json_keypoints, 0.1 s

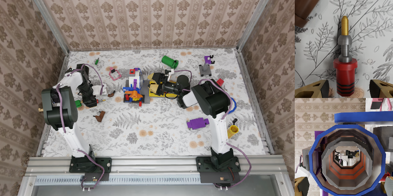R 406 12 117, 33 95 2, 1 2 -100, 78. L 341 333 35, 0 -5 -100, -96 -28 2, 43. Camera -158 1 948, 49 3 -87, 0 -100 -3
{"right": {"points": [367.0, -101.7, 114.5, 405.8, 10.7, 166.2, 406.3, 12.7, 67.8]}, "left": {"points": [341.6, 339.3, 155.3, 311.2, 323.9, 36.0, 371.7, 341.9, 34.9]}}

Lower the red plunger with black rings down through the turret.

{"right": {"points": [366.8, -101.7, 114.6, 405.8, 10.7, 166.8, 406.3, 12.7, 67.3]}, "left": {"points": [341.8, 336.2, 138.7, 312.4, 321.3, 19.1, 373.5, 338.8, 18.7]}}
